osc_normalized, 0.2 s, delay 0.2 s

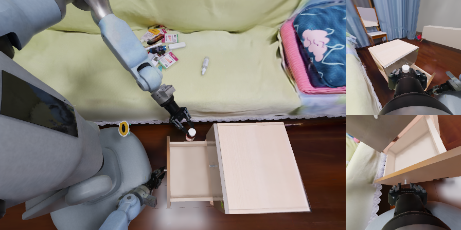R 251 -104 84, 64 36 -67, -27 -71 -65, 40. L 430 -28 405, 34 -74 -58, -91 -42 0, 30. Camera 276 -199 1082, 14 38 -91, 93 -37 -1

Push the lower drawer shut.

[-0.063, -0.016, 0.127, -0.002, 0.001, 0.004, 0.32, -0.004, -0.069, -0.019, -0.003, 0.002, 0.000, 1.00]
